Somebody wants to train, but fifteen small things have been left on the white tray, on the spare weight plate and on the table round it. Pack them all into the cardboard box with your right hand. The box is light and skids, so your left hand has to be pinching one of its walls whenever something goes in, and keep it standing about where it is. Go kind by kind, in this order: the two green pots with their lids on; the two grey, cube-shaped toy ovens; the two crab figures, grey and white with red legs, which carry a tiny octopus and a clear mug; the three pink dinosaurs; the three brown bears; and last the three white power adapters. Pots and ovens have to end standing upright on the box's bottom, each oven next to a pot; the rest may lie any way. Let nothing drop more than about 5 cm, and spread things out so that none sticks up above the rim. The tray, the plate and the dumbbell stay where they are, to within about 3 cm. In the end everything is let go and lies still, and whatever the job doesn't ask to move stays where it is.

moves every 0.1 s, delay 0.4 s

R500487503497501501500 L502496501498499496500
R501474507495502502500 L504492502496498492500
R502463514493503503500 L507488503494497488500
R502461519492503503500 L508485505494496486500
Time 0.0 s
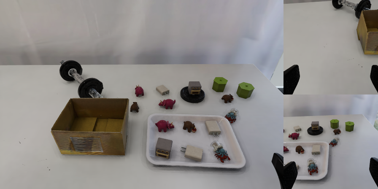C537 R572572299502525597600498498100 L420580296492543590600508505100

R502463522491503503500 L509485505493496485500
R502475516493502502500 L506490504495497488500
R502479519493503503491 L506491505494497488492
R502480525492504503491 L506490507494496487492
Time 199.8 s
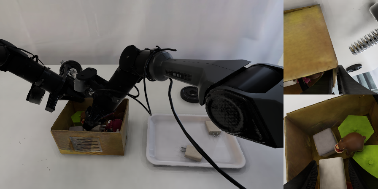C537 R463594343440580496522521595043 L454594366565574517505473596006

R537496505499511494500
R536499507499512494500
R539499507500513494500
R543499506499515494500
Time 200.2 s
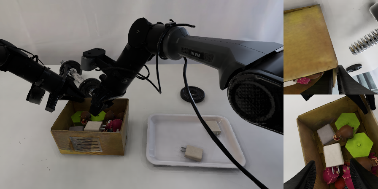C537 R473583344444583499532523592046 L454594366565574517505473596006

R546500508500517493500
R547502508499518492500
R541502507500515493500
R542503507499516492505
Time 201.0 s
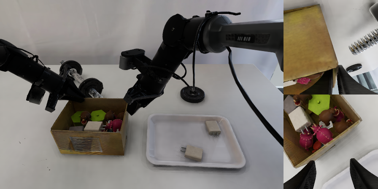C537 R499585346459591510561520576049 L454594366565574517505473596006

R537504506500515493500
R539504506499516492500
R542505506499517492500
R536503505499515493500
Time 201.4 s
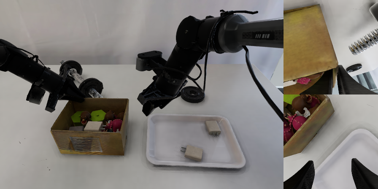C537 R510588347468594514575516564051 L454594366565574517505473596006

R540504506499516492500
R543505506499518492500
R537504504500515493500
R540504504500516492500
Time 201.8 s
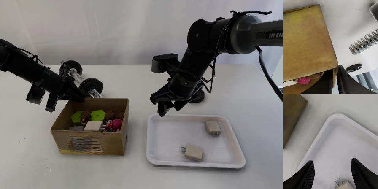C537 R520590348477596516585512552051 L454594366565574517505473596006

R542505505500517492500
R537503505500515493500
R536503505500514493500
R533503504499513493500
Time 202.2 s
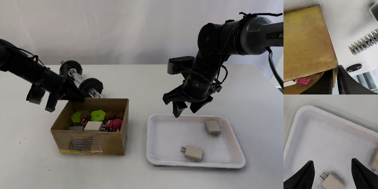C537 R532593350488598517593505535051 L454594366565574517505473596006

R531504503499512494500
R529504501499511494500
R523505499498508495500
R520505499498506496505
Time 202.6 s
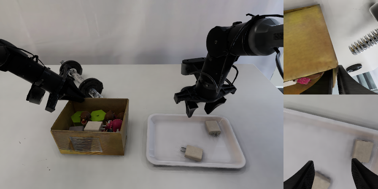C537 R542594351497598517598499521051 L454594366565574517505473596006

R518505499498505496505
R517504498498505496500
R517504498498505496500
R517504498497505496500
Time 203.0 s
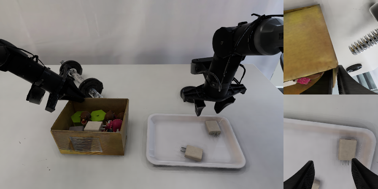C537 R548594353502598517599495512053 L454594366565574517505473596006

R517505497497506496500
R515504497497505496500
R512502498498503497500
R509501497498502498500
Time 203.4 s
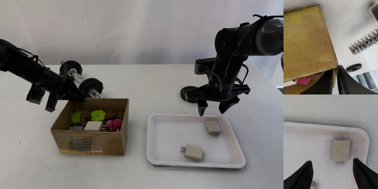C537 R551595353505598517599494509055 L454594366565574517505473596006

R508501498
R507501498
R507500497
R506500498
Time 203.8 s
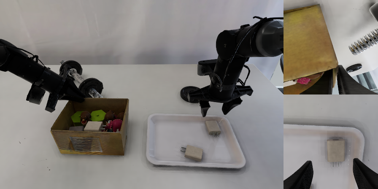C537 R553596353507598516600492505055 L454594366565574517505473596006

R504500499
R502499500
hold
hold
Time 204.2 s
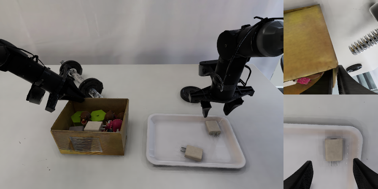C537 R554596353507599515600492505055 L454594366565574517505473596006

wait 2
R500503501504499500500
R501506500507498500500
R501513499512496500500
R500516502516495501500
R499521505516495502500
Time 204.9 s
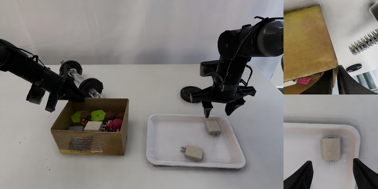C537 R555596352509599514599491504055 L454594366565574517505473596006

R498522508514495502500
R498519508511496501500
R498516508508498501500
R498515506504499501500
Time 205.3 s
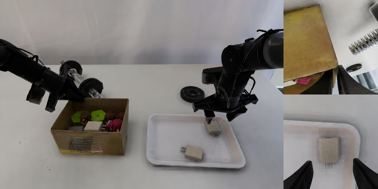C537 R557602351508597524599490506055 L454594366565574517505473596006

R498514504
R499512503
R499510502
R499507501
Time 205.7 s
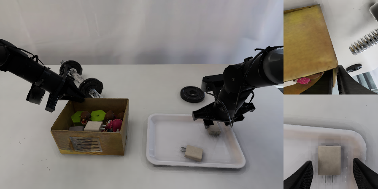C537 R557607353507594534599490508055 L454594366565574517505473596006

R499505501
R499503500501499500495
R499502500501499500495
R499502500501500500492
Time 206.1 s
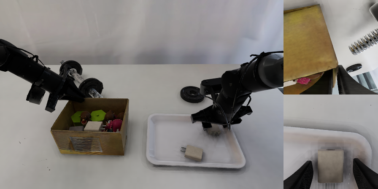C537 R556611354506594534599490509055 L454594366565574517505473596006

R499502500501500501492
R499502500501500501492
R499501500501499500492
R499501500500500500492
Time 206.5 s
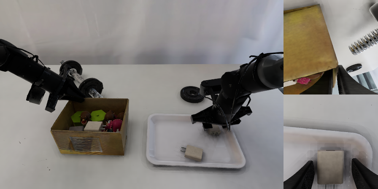C537 R557611354506594534599490509050 L454594366565574517505473596006

R499500500500500500492
R500500500500500500492
R500500500500500500492
R500500500500500500495
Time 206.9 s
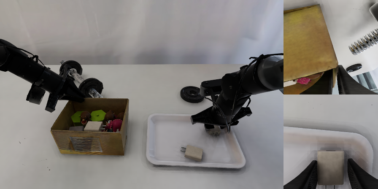C537 R556612354506593535599490509039 L454594366565574517505473596006

R500500500500500500495
R500496500500500500506
R500491500
R500492500
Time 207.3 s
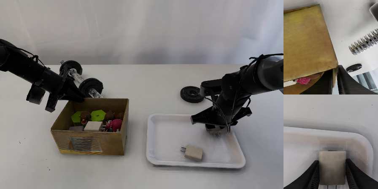C537 R556612354506593535599490509034 L454594366565574517505473596006

R500492500
R499492501
R499492501
R499493501
R499492502
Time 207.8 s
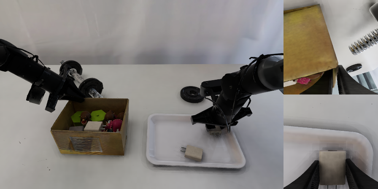C537 R557612354506594534599490508034 L454594366565574517505473596006

R499494502
R499496501
R500498501
hold
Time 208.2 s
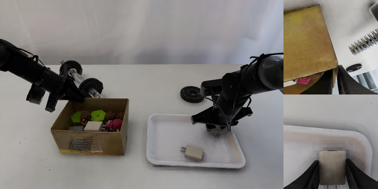C537 R557611354506594534599490508034 L454594366565574517505473596006

hold
hold
R498488497
R496477494
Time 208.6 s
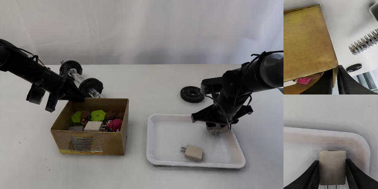C537 R557610354506594535599490508034 L454594366565574517505473596006

R479467495503500501500
R463463497505501502500
R454470499506502503500
R456476500506503502500
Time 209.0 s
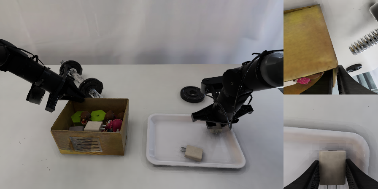C537 R557607353506594535599490508034 L454594366565574517505473596006

R460482501505503501500
R462484502505503501500
R462483503505503501500
R462485503505503501500
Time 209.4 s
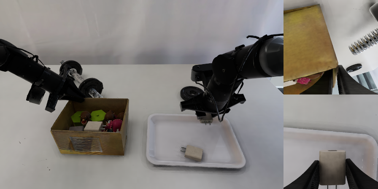C537 R543596353503591540599493507034 L454594366565574517505473596006

R461488503505503501500
R461491502505503500500
R461492503504503500500
R461493503504503500500
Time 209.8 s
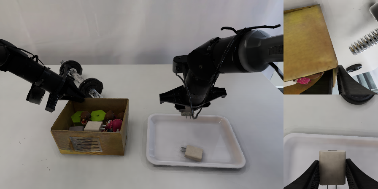C537 R531590353503589546600495505034 L454594366565574517505473596006

R460494503504502500500
R460496503505502500500
R460498504505503500500
R459500504505503500500
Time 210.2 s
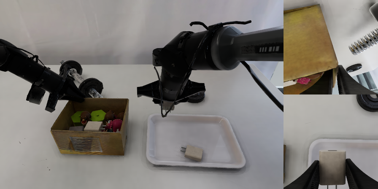C537 R515585354502586551600497501034 L454594366565574517505473596006

R460501504505503500500
R460502504504502500500
R459503504504502500500
R460504504505502499500
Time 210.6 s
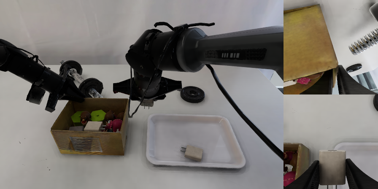C537 R502582355501583555600499500034 L454594366565574517505473596006

R459505503505503499500
R459506504505503499500
R460506504505503499500
R470516503504502499500
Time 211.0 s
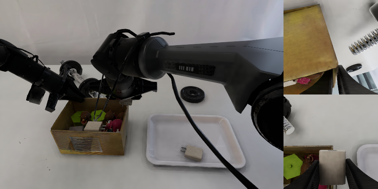C537 R488582356501581559600501498034 L454594366565574517505473596006

R481523503503502499500
R489526503
R492523504
R494519504
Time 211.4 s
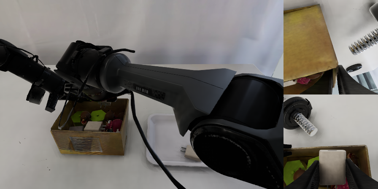C537 R473583357501578563600502496034 L454594366565574517505473596006

R496515503
R497513503
R497512503
R498514502
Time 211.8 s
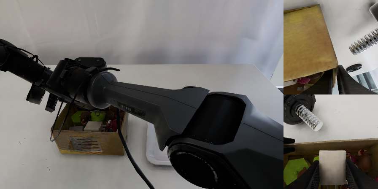C537 R469592357503577563600501494034 L454594366565574517505473596006

R499515501
R499516501
R499513501
R499510502501499499514
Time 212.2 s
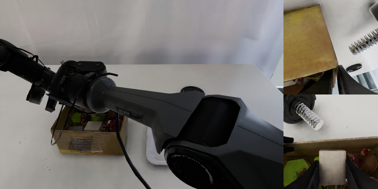C537 R468593357503577564600502494034 L454594366565574517505473596006

R499508501501499499509
R499507501
R499507501
R499507501
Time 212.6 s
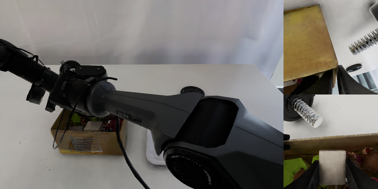C537 R468596357503577564600502493037 L454594366565574517505473596006

R499507501
R500505500
R500503500
R501502500
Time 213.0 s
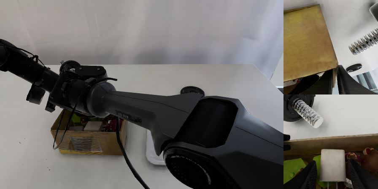C537 R468596357503576565600502494044 L454594366565574517505473596006

R501502500
R501502500
R501502500
R501502500
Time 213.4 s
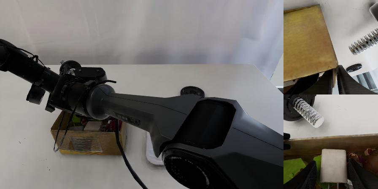C537 R468597358502576565600501495044 L454594366565574517505473596006

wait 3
R500490500
R500478500
R508465495499502500505
R517454491498503500505
R515461493499503501500
R510472497
R506486500
R504492500
R504492499
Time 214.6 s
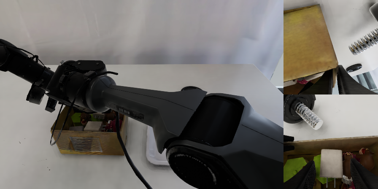C537 R470588356503577564600502493048 L454594366565574517505473596006

R504492500
R503492500
R502493500
R501495500
R499497500
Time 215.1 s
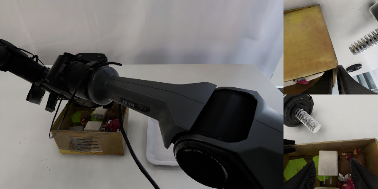C537 R471586356504577564600502492048 L454594366565574517505473596006

hold
hold
hold
hold
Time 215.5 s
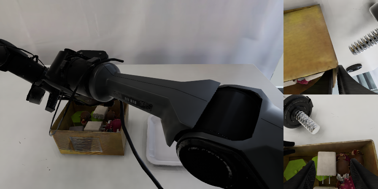C537 R471585356504577564600502492048 L454594366565574517505473596006

hold
R513500494499502500500
R527500487498503500500
R536500483497505501500
R537499484498505503507
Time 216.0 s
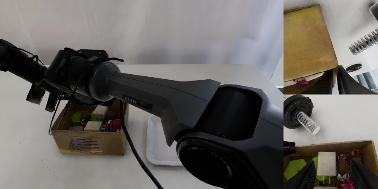C537 R471585356504577564600502492048 L454594366565574517505473596006

R537499485498505503507
R536499485498504502500
R536500485498504502505
R537502484498505502500
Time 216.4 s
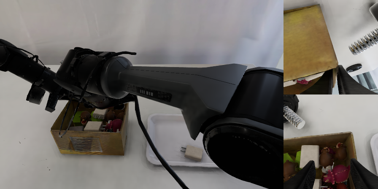C537 R482584350508580560599500487051 L454594366565574517505473596006

R536503484498505502500
R536506484498505502505
R537508483498505502505
R535509483497505503500
